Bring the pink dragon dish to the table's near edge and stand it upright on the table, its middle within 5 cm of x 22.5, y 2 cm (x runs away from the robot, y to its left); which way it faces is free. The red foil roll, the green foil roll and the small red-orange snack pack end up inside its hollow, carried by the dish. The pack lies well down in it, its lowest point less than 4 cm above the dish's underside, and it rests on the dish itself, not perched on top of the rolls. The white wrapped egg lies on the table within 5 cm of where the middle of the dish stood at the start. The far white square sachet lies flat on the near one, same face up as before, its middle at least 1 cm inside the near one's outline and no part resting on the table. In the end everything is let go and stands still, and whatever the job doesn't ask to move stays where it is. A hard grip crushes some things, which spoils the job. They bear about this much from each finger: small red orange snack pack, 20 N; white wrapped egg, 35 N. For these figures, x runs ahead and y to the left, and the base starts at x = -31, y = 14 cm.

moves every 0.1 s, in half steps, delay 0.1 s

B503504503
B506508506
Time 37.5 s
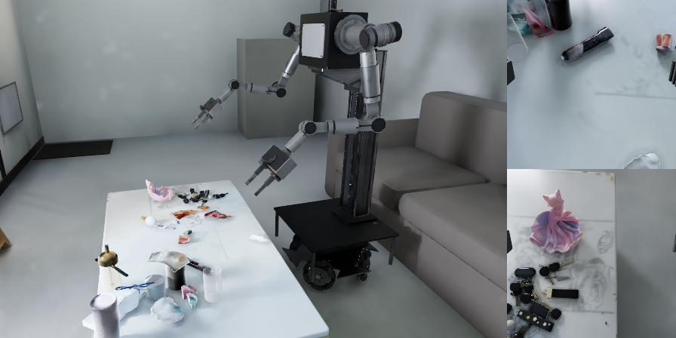C519 R418621761429566477466497594093e538580806 L498638583430568478466496594092e621583619 E500561

B508512509
B510514510
B510515511
B511515512
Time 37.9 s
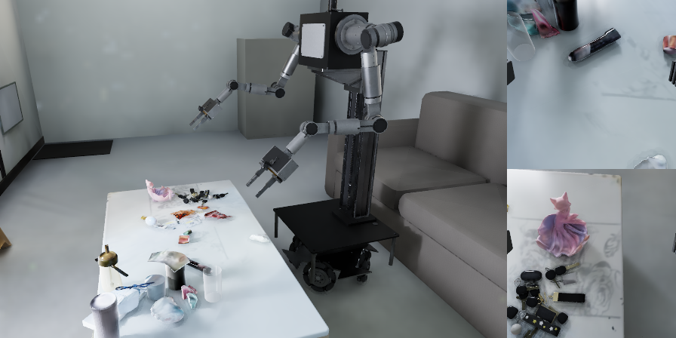C519 R417621755429566476465497594092e536580802 L499638578431568477464496593092e622583616 E500561

B511515512
B511515512
B511515511
B510515511
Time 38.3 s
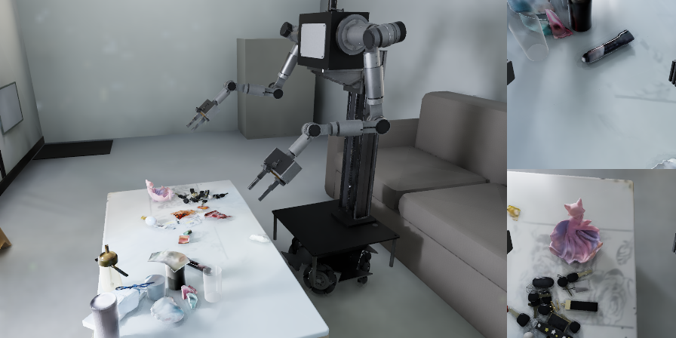C519 R415621747430566474463497593092e534580796 L501638572431568475462496593092e623583612 E500561

B510515511
B510515511
B511515512
B511515511
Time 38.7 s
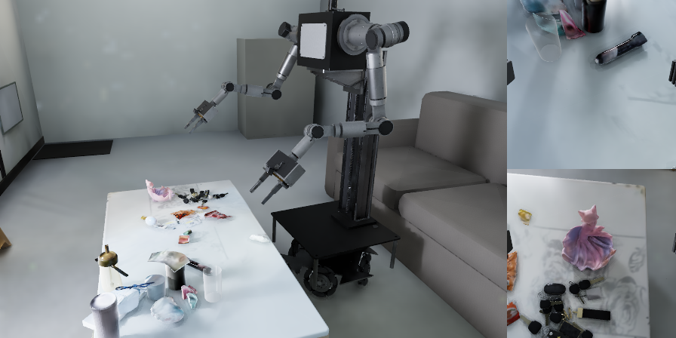C519 R413621737430566473461497592092e530580789 L504638564432568474460496592092e624583607 E500561

B511516511
B511516512
B511516512
B511515511
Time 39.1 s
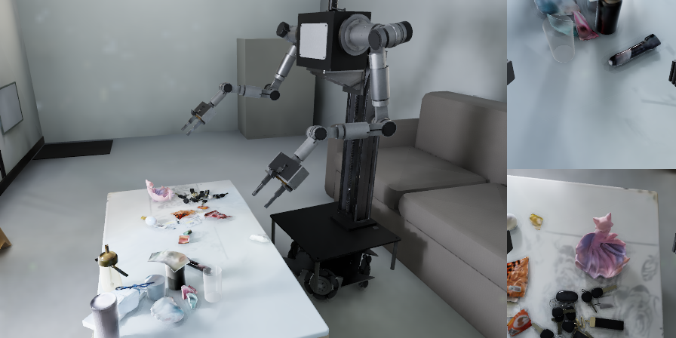C519 R412621727431566471459497591092e528580782 L506638556433568472458496591092e625583603 E500561

B511515511
B510515511
B510515512
B510515512
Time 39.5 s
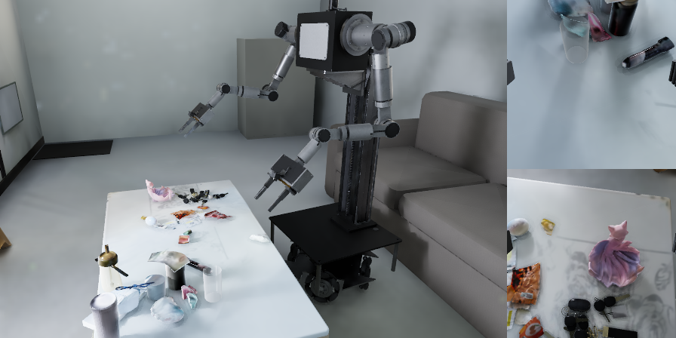C519 R410621718432566469456497590092e525580776 L509638549433568471456496590092e627583598 E500561

B511515512
B511515511
B511515511
B511515512
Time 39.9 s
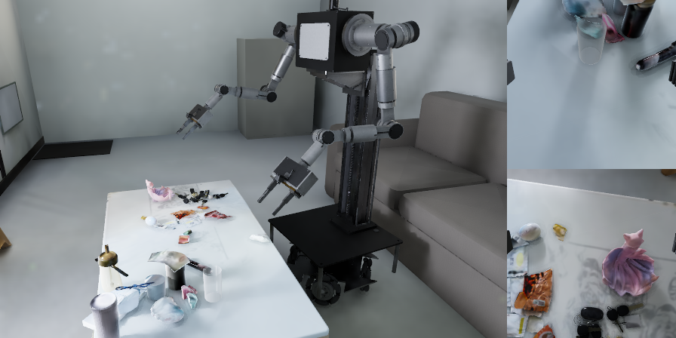C519 R409621710432566468455497589092e523580770 L511638543434568469454496589092e628583594 E500561

B511515512
B511515512
B511515511
B510515511
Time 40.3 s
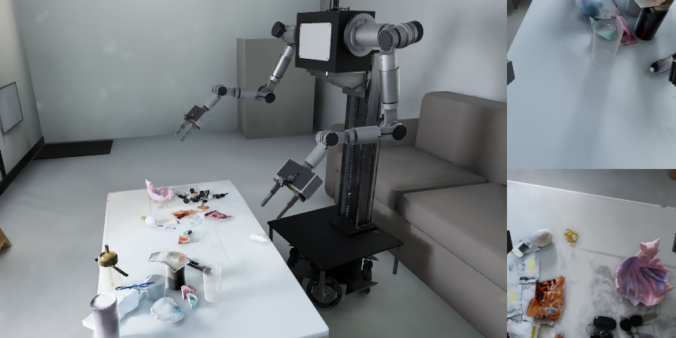C519 R408621699433566466452497588092e520580762 L514638535435568468452496588092e630583590 E500561

B510515511
B510515511
B511515512
B511515511
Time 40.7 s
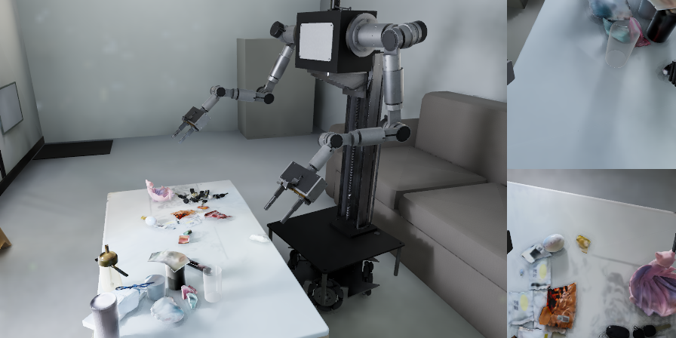C519 R408621690434566465450497587092e518580755 L517638528435568466450496586092e632583585 E500561

B511515511
B511515511
B511515512
B511515512
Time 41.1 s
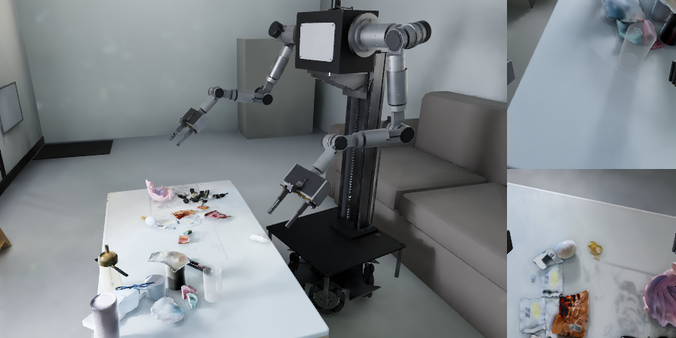C519 R407621680435566463448497586092e516580748 L520638521436568465448496585092e634583581 E500561

B511515512
B511515512
B511515511
B510515511
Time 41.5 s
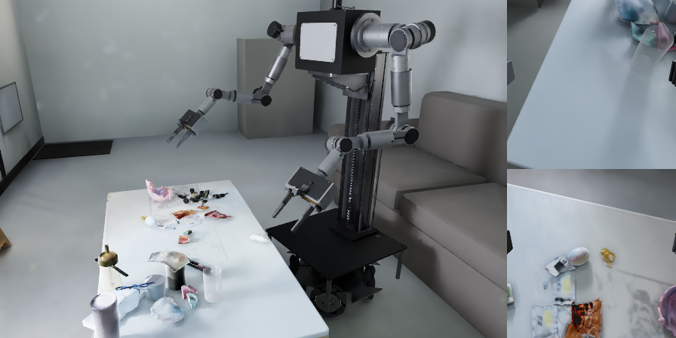C519 R407621671436566462446497584092e514580741 L524638514437568463446496584092e636583577 E500561

B510515511
B510515511
B511515511
B511515511
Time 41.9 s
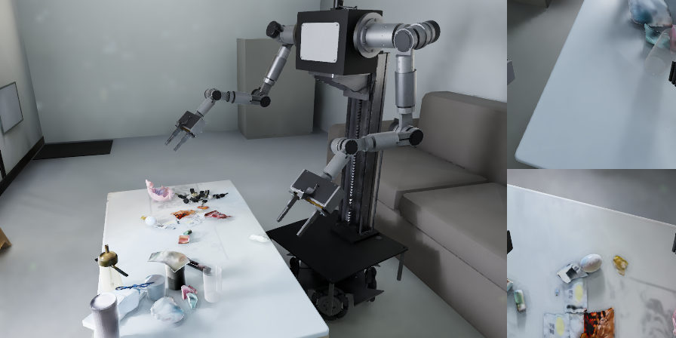C519 R407621661437566460445497583092e513580734 L527638508438568462444496583092e638583572 E500561

B511515512
B511515512
B511515511
B511515511
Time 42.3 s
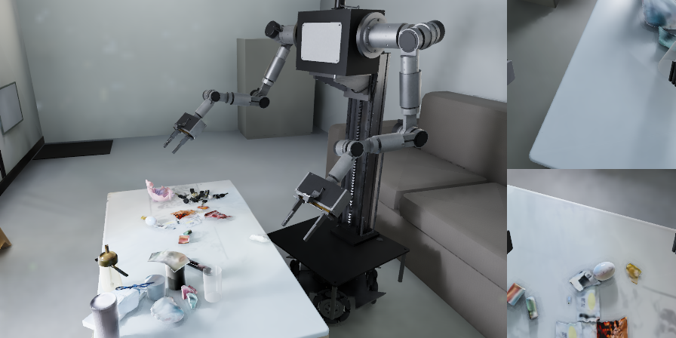C519 R407621653437566459443497582092e511580728 L531638502439568460442496582092e640583569 E500561

B511515511
B511515512
B511515512
B511515512
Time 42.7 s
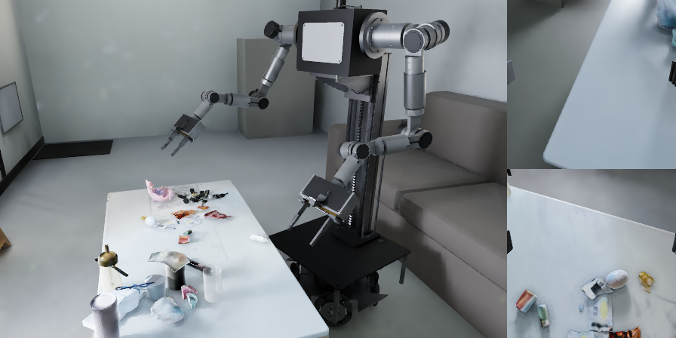C519 R407621642438566457441497581092e510580720 L535638494440568459440496580092e642583564 E500561

B511515511
B511515511
B511515511
B511515512
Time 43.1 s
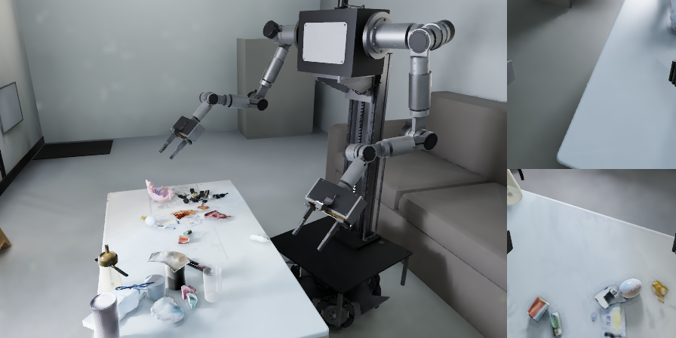C519 R408621633439566456439497579092e508580713 L539638488441568458439496579092e644583560 E500561

B510515512
B510515512
B508511508
B505506505
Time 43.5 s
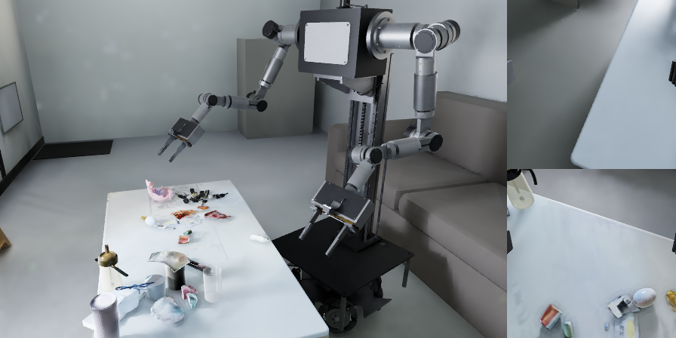C519 R409621624441566455437497578092e507580706 L543638481442568456437496577092e647583556 E500561

hold
hold
hold
hold
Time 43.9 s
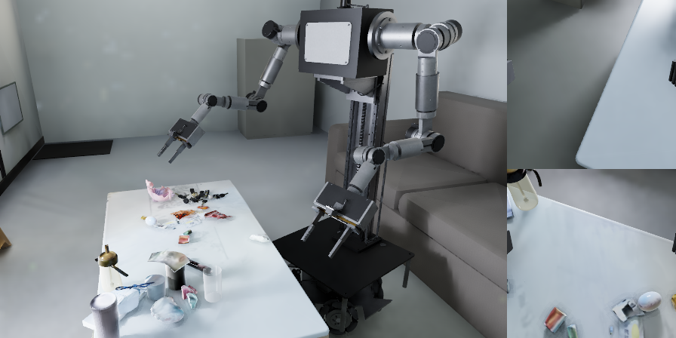C519 R409621621441566454437497577092e507581704 L544638480442568456436496577092e647583555 E500561

R500514500e500514500 L500514500e500514500
R500528500e500528500 L500528500e500528500
R500538500e500534500 L500538500e500532500
R500536500e500534500 L500536500e500534500
R500536500e500536500 L500536500e500536500
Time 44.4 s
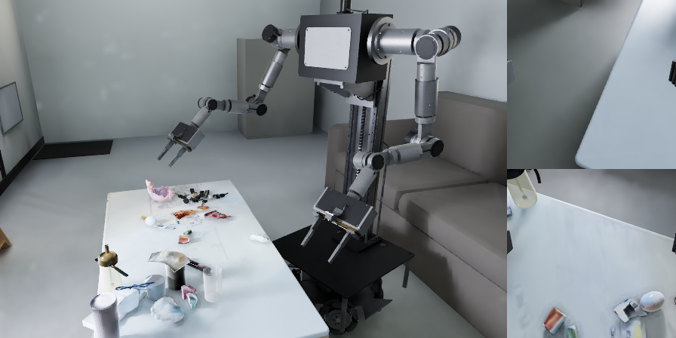C519 R409626621441566454437497577092e507585704 L544642480442568456436496577092e647588555 E500561

R500536500e500536500 L500536500e500536500
R500536500e500536500 L500536500e500536500
R500536500e500536500 L500536500e500536500
R500536500e500536500 L500536500e500536500
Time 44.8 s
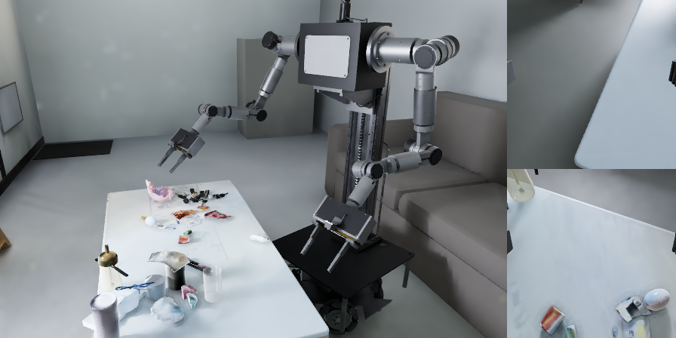C519 R409632621441566454437497577092e507591704 L544649480442568456436496577092e647594555 E500561

R500536500e500536500 L500536500e500536500
R500536500e500536500 L500536500e500536500
R500536500e500536500 L500536500e500536500
R500538500e500536500 L500536500e500536500
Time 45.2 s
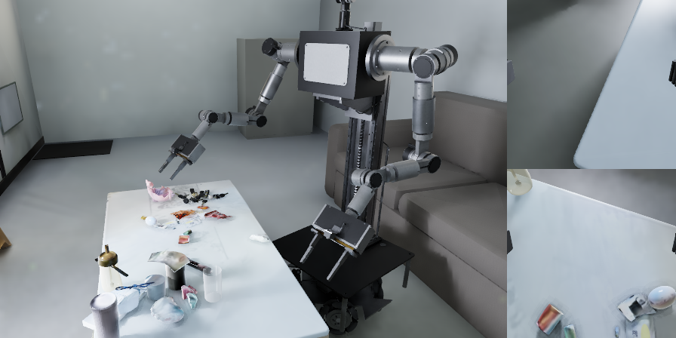C519 R409640621441566454437497577092e507599704 L544656480442568456436496577092e647602555 E500561

R500536500e500536500 L500536500e500536500
R500536500e500536500 L500536500e500536500
R500536500e500536500 L500536500e500536500
R500536500e500536500 L500536500e500536500
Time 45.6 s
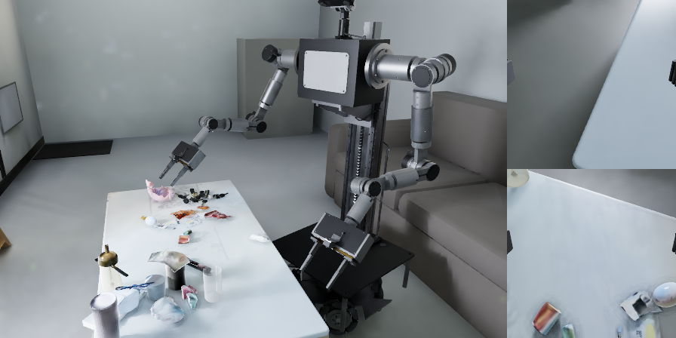C519 R409646621441566454437497577092e507605704 L544663480442568456436496577092e647608555 E500561

R500536500e500536500 L500536500e500536500
R500536500e500536500 L500536500e500536500
R500536500e500536500 L500538500e500536500
R502538501e500538500 L500536500e500536500
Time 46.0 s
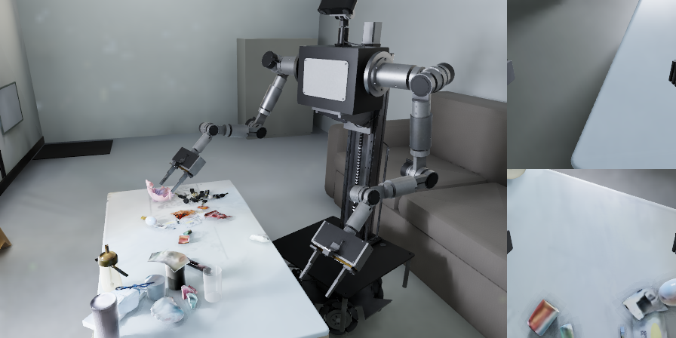C519 R409654621441566454437497577092e507613704 L544670480442568456436496577092e647616555 E500561

R500538500e500538500 L500536500e500536500
R500536500e500536500 L500536500e500536500
R500534500e500536500 L500536500e500536500
R500536500e500536500 L500536500e500536500
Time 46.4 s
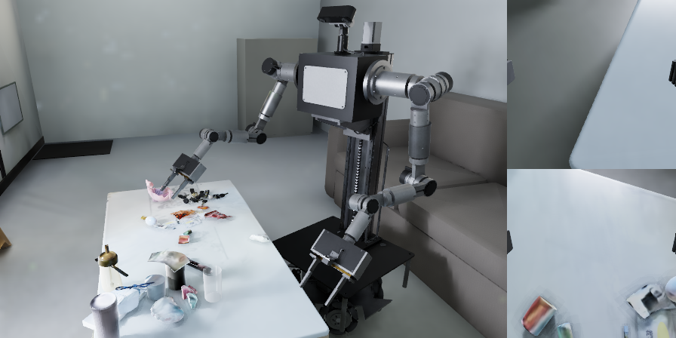C519 R409661621441566454437497577092e507620704 L544678480442568456436496577092e647623555 E500561

R500536500e500536500 L500536500e500536500
R500536500e500536500 L500536500e500536500
R500536500e500536500 L500536500e500536500
R500536500e500536500 L499536502e500536500
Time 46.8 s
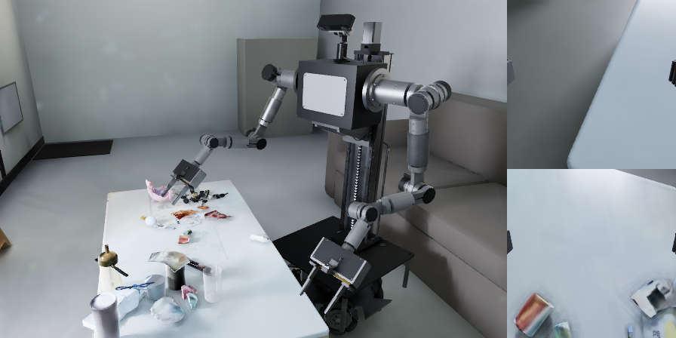C519 R409668621441566454437497577092e507627704 L544685480442568456436496577092e647630555 E500561

R500536500e500536500 L500536500e500536500
R500536500e500536500 L500536500e500536500
R500536500e500536500 L500536500e500536500
R500536500e500536500 L500536500e500536500
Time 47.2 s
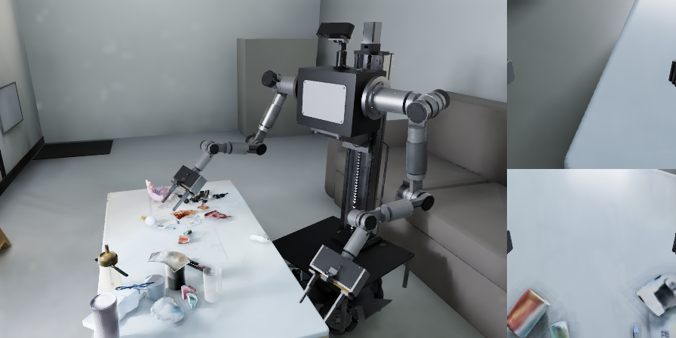C519 R409675621441566454437497577092e507634704 L544692480442568456436496577092e647637555 E500561

R500536500e500536500 L500536500e500538500
R500536500e500536500 L500536500e500536500
R500536500e500536500 L500538500e500536500
R500536500e500536500 L500536500e500536500
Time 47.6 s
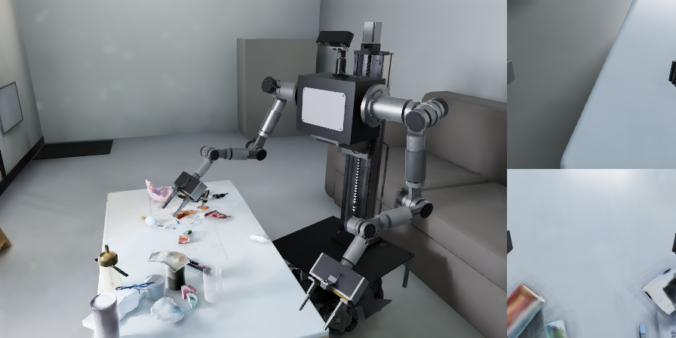C519 R409682621441566454437497577092e507641704 L544699480442568456436496577092e647643555 E500561

R500524500e500524500 L500524500e500524500
R500512500e500512500 L500512500e500512500
R498506499e498508499 L500506500e500508500
R500506500e498510499 L500506500e500510500
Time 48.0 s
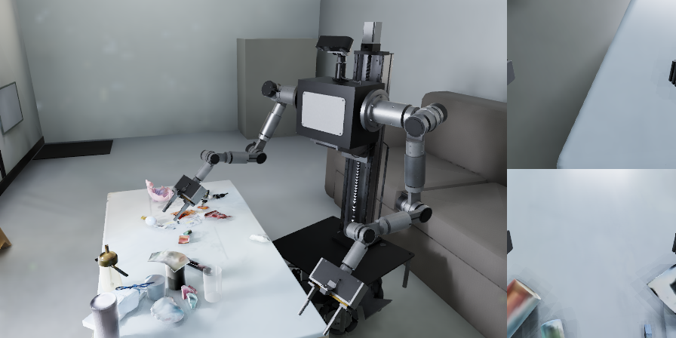C519 R409686621441566454437497577092e507645704 L544702480442568456436496577092e647647555 E500561

R499506502e500512500 L501506498e500512500
R499508502e500510500 L501508498e500510500
R501506498e500508500 L500506500e500508500
R500506500e497510500 L500506500e500510500
